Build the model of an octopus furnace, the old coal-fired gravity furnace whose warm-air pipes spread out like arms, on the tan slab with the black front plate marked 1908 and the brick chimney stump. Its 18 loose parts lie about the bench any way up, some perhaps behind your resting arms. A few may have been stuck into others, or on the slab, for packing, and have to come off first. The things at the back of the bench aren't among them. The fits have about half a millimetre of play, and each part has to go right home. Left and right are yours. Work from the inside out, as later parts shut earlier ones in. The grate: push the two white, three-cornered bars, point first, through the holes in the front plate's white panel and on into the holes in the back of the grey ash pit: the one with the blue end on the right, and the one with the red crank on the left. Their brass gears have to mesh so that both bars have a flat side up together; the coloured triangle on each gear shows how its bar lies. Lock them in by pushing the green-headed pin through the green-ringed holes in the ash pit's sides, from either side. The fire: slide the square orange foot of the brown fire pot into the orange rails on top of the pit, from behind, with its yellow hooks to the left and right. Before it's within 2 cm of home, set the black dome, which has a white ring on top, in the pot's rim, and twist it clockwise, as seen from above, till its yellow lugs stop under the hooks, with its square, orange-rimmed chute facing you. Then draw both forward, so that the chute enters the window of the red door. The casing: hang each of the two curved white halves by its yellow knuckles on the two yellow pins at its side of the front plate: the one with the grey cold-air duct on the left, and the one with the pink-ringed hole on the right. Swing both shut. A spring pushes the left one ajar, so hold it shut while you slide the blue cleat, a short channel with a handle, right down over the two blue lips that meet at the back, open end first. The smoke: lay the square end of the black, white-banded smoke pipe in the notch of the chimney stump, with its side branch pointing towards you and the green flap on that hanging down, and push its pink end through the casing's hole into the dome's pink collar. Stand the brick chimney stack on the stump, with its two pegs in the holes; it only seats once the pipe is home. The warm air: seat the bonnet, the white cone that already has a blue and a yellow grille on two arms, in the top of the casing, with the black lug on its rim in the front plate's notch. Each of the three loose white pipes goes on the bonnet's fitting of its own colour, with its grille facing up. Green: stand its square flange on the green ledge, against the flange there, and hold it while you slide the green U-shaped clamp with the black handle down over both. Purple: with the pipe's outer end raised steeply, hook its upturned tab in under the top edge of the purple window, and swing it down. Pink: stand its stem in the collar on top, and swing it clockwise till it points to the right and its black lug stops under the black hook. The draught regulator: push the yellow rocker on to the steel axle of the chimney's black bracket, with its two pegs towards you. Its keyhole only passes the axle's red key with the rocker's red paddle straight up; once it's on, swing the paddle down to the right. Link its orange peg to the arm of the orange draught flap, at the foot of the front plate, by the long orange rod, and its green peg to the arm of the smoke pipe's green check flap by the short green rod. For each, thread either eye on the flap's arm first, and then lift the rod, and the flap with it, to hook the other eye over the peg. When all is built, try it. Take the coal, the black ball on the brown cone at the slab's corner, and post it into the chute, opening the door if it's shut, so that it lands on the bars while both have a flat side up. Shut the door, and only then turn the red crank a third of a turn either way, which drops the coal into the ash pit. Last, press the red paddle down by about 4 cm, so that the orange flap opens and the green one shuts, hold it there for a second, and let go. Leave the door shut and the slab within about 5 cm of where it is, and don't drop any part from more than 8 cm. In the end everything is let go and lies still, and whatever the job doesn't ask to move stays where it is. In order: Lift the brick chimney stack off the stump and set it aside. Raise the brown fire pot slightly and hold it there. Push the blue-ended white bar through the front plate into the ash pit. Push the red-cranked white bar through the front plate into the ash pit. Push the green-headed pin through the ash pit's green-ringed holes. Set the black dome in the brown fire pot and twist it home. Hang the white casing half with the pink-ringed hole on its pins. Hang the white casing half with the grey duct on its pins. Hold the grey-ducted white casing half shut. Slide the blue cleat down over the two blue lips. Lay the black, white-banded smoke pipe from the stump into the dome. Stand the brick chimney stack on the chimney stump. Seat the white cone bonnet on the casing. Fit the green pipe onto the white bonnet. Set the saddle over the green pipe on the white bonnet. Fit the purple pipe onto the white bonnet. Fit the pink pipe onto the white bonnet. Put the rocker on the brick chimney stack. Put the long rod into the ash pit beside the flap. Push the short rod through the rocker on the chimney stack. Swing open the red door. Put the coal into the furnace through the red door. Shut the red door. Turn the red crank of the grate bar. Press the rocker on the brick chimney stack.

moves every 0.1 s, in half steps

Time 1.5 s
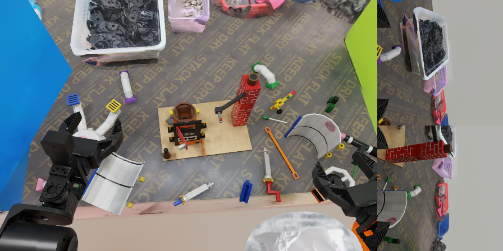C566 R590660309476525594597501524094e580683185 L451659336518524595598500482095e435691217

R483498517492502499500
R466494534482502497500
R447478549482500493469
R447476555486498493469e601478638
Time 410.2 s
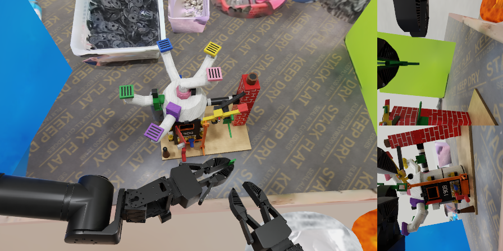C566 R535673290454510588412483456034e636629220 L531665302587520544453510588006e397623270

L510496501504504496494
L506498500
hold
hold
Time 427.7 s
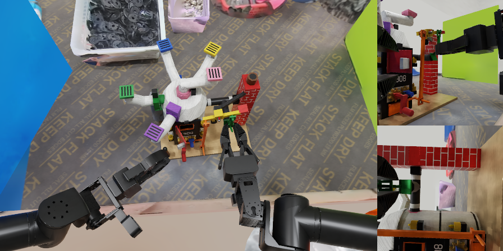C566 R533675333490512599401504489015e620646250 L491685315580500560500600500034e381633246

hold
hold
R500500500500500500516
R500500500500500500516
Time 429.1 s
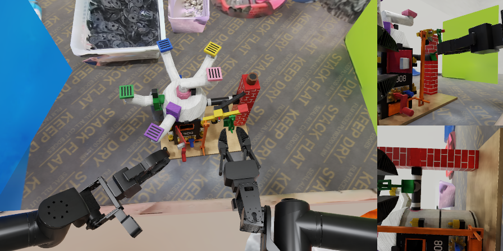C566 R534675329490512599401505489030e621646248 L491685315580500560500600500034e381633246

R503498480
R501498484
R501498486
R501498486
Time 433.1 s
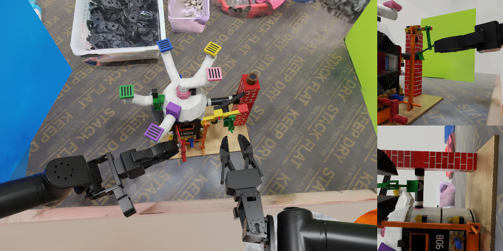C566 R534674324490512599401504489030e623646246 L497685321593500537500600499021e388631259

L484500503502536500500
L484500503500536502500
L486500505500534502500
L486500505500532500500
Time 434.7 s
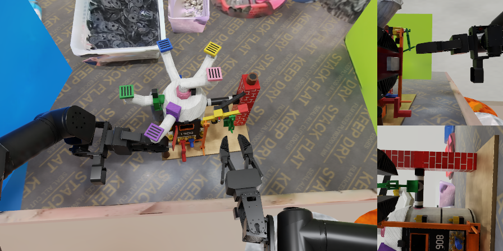C566 R534674324490512599401504489030e623646246 L492684323600500494500600500031e408629277

hold
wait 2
L488500501
L478500501
L472500504
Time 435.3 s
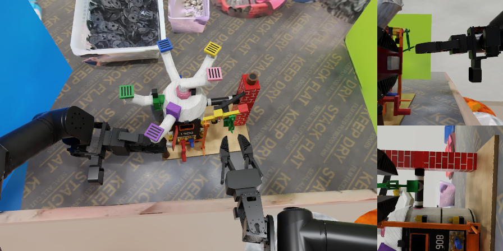C566 R534674324490512599401504489030e623646246 L489685322600500493500600500031e407630277

L474500506
L478498505
L480498503
L482498503
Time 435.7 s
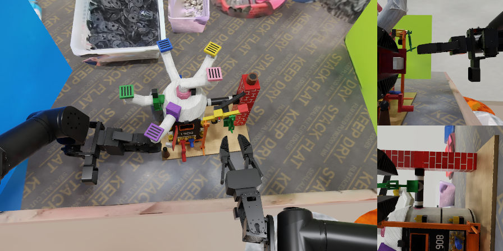C566 R534674324490512599401504489030e623646246 L486685323600500493500600500031e407629277

L482500505
L482500505
L488500503
L494500502
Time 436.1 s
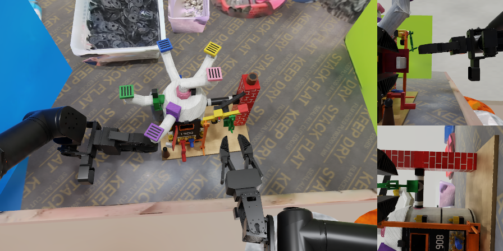C566 R534674324490512599401504489030e623646246 L483685323600500493500600500031e406629277

L496498502
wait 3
R504498500492496504500 L488500503
R506496498487492509500 L478500503
R512486497481486513500 L474500504
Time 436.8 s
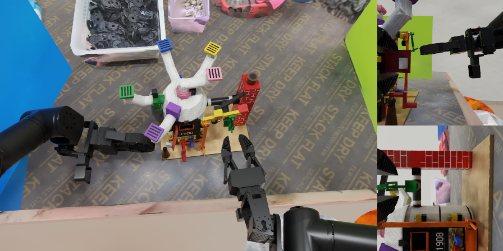C566 R535675324487517598401501486030e625643244 L481685323600500493500600500031e406629276

R514486497475482518500 L474500504
R522478499473484520500 L474500504
R520478499473484520500 L474500504
R518478499475484520500 L474500504
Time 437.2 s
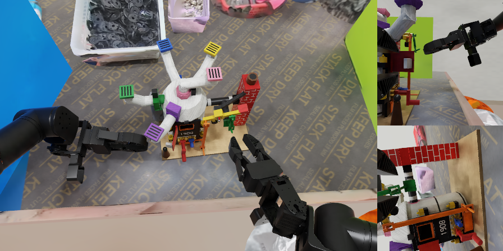C566 R538673322469536588405481474030e633629234 L476685323600500493500600500031e406629276

R516480499475484520500 L474500504
R512484501475484520500 L484500503
R508486503477486521500 L494500502
R506492504477488523500 Le496512494
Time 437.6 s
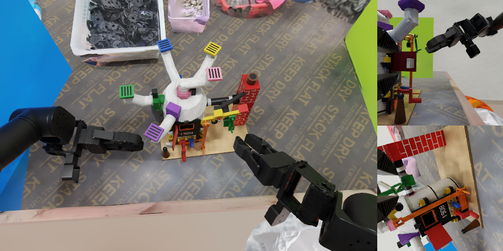C566 R539671321452546575414460469030e636621227 L473685324600500493500600500031e405629276

R504496502476490526500 Le494514492
R504498504476490526500
R502498504478490525500
R502498504478490525500
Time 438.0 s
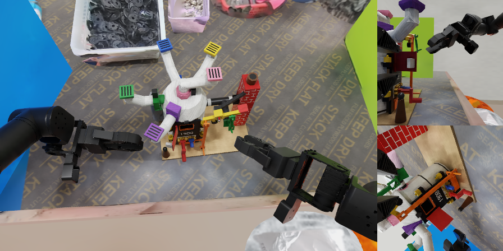C566 R538671320437547561426439471030e636619226 L473685324600500493500600500031e405630275

R502498502476490526500
R498500504476492528500
R496502504478496529500
R496504502478496529500
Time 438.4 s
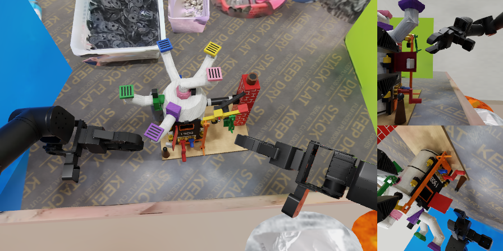C566 R537669320425543551441423478030e636620228 L473684324600500493500600500031e405631275

R496510498476496530500
R494510498476498530500 Le496512494
R494512498474498530500 Le496512494
R492514497474498530500
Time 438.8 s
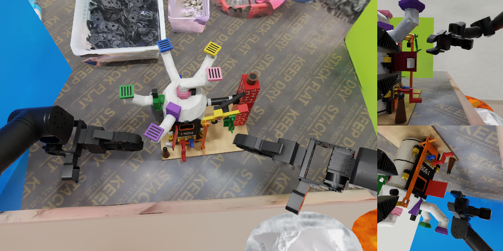C566 R535670319414532541463408493030e634623232 L473685324600500493500600500031e404632274

R494514498476500530500
R492514497476502532500
R490516497476504532500
R488516497474506530500
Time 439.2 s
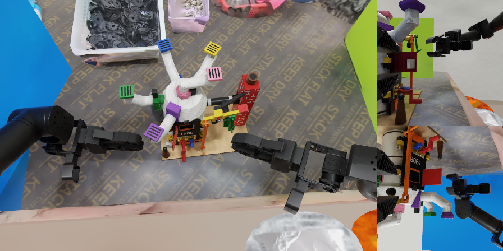C566 R533670319410519539482402507030e633626235 L473684324600500493500600500031e404632274

R488516495474506530500e490536507
R488516495476506530500e490538507
R488514497476506532500
R488514497476508530500
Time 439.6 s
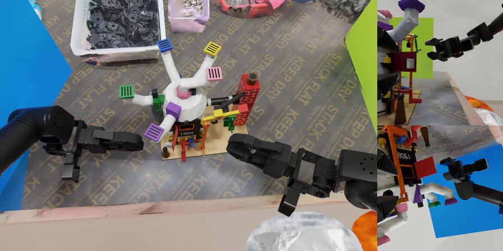C566 R530671318409504541507404526030e631633237 L473684324600500493500600500031e404632274

R486518495474510528500 Le498512494
R484518495474512528500 Le498512494
R480518493474514528500
R479518491474514528500
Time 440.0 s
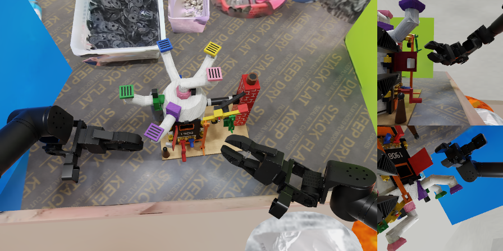C566 R527673319413494550530413540030e630638237 L473685324600500493500600500031e404633274

R479516491474512528500
R480518493474514526500
R477518491473516524500
R475518490471516522500
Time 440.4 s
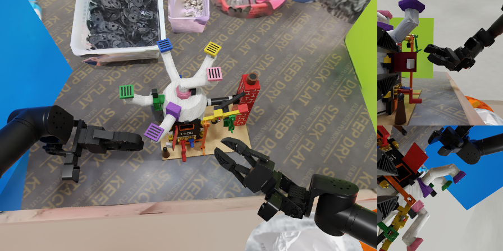C566 R524676318422488561549429550030e628642237 L473684324600500493500600500031e404634274

R473518490471518522500
R473518490471518522500
R471520488471518522500
R471520492471518520500e485536491
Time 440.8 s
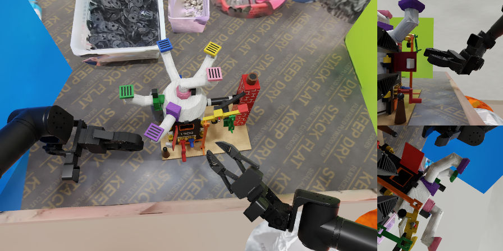C566 R520679318433491573566448554030e626647236 L473685324600500493500600500031e404634273

R469518490471518518500e483536491
R471516492471520516500 Le498512496
R467516492469520514500 Le498512494
R465516492469520514500
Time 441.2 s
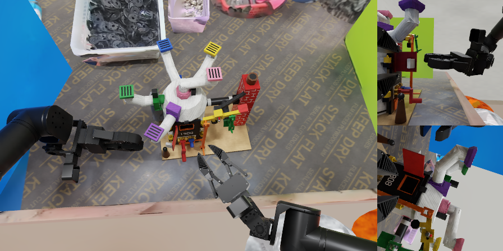C566 R514683318446502584579467552030e622654236 L473685324600500493500600500031e403635273

R465514492471520512500
R463518492469520510500
R461518492469520510500
R451522491468520508500
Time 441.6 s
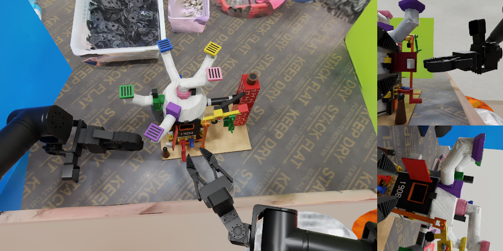C566 R508687317459519589588484544030e614662240 L473684324600500493500600500031e403635273

R445528493468518506500e429562518
R443526494470514504500e425560515
R454526497474514502500
R464522500478512501500
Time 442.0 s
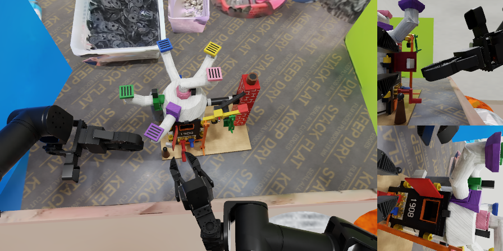C566 R498693316468536588593494537030e601672244 L473684324600500493500600500031e403635273

R480514499488506501500
R484512501492506501500
R484516499488506499500
R480514497488506501500
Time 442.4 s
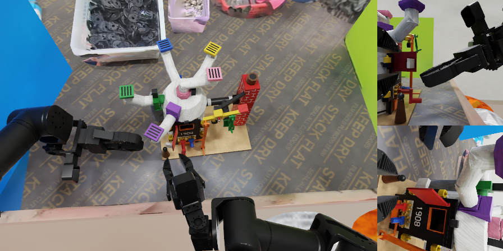C566 R494695315471543586594498533030e594676245 L473685324600500493500600500031e403635273

R486510501492506501500
R488510499492504499500
R490510499494502498500 Le500510496
R490508501494502500500e477514491 Le500512496
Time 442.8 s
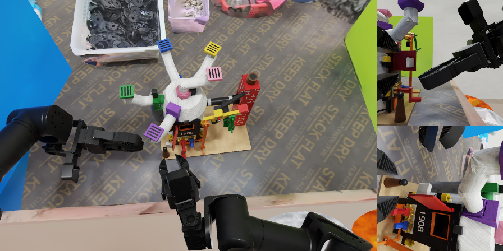C566 R491696315473547584595499531030e590677246 L473685324600500493500600500031e403636273

R490508501494504500500e475516490
R490510499494504500500
R496508498
R500506498
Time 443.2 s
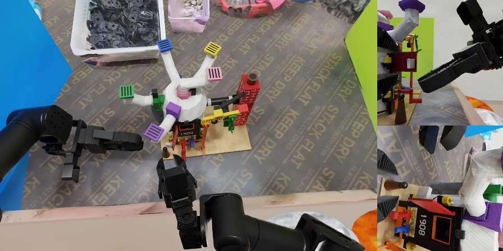C566 R490697316474549583596500529030e587679245 L473684324600500493500600500031e403636272

R500504498
R500504498
R500504498
R500504498
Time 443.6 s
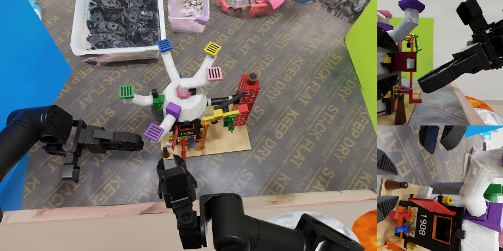C566 R490697315475549583596500529030e587679245 L473684324600500493500600500031e403637272

hold
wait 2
R499506508
R495512514
R491516523
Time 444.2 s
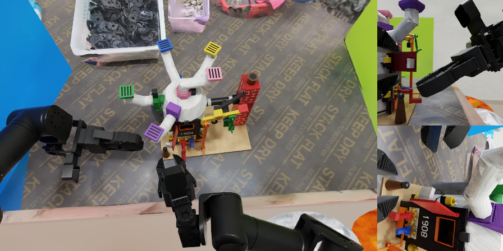C566 R489700317475550583596500529030e586679245 L473685324600500493500600500031e403637272

R492514527
R494512524498500500500
R495504514
R497500514e492506497
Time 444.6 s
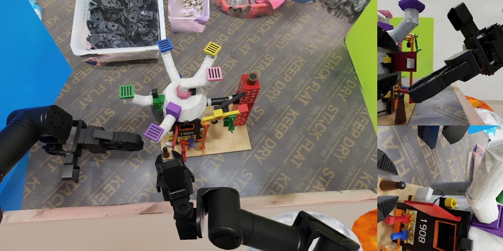C566 R488702321475550583596500529030e584679247 L473685324600500493500600500031e403637272

R497504512e492506495
R497508512
R497506510
R497504512
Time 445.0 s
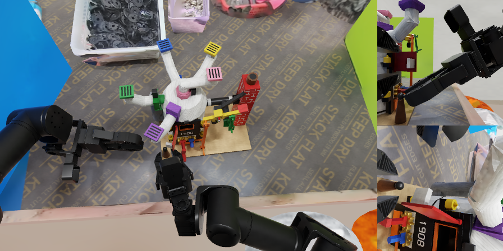C566 R488703322475551582596500529030e583680246 L473685324600500493500600500031e403637272

R497502514
R497500512
R499498508
R498496506
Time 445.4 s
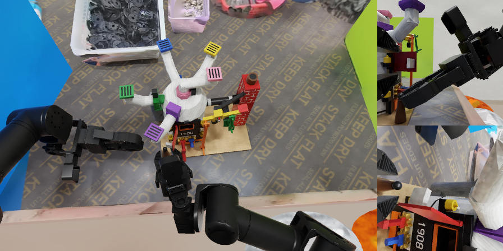C566 R487704324475551582596500529030e582680247 L473685324600500493500600500031e403637272

R498496504
R498494504
R500496502
R500496502
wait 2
R500498502502500500470
R500498500502500500470
